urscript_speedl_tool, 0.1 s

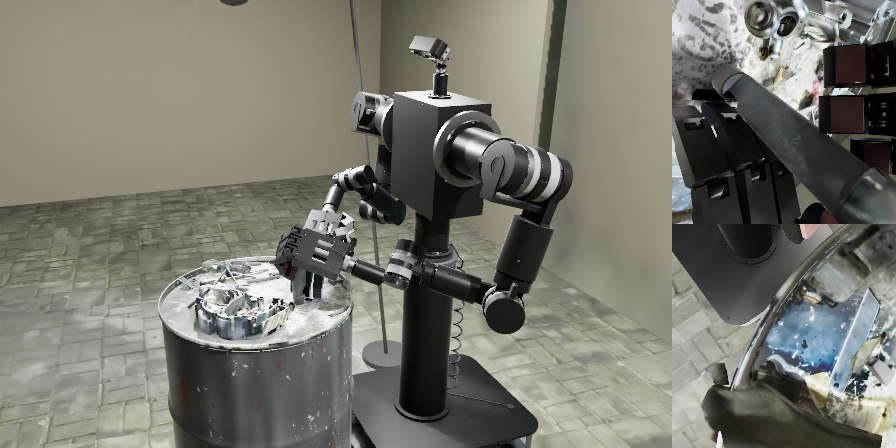R -8 824 1844, 60 61 -52, -79 55 -27, 117, tips -36 85 167, 66 209 226, 66 236 200, 62 256 169. L -108 708 1689, -35 -31 88, 91 -32 25, 28, tips -23 -98 158, -23 -146 161, -40 -142 118, -40 -161 92. Camera 872, 0 34 94, 100 0 0

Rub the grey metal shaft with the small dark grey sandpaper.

speedl(in_tool([-0.003, 0.047, -0.045, 0.00, 0.00, 0.00]), a=5) # right
rq_move(0) # right
set_thumb([0.000, 0.000, 0.000]) # right
set_index([0.000, 0.000, 0.000]) # right
set_middle([0.000, 0.000, 0.000]) # right
set_ring([0.000, 0.000, 0.000]) # right
speedl(in_tool([0.000, 0.000, 0.000, 0.00, 0.00, 0.00]), a=5) # left
rq_move(199) # left
set_thumb([0.000, 0.000, 0.000]) # left
set_index([0.000, 0.000, 0.000]) # left
set_middle([0.000, 0.000, 0.000]) # left
set_ring([0.000, 0.000, 0.000]) # left
